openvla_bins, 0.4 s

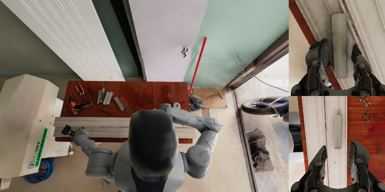R 6 174 1062, -53 29 80, 1 -94 35, 45. L -543 300 1157, -48 8 87, 42 -85 31, 44. Camera 1237, -2 -35 -94

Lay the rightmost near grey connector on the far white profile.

128 128 128 128 128 128 96 127 114 90 128 128 128 97
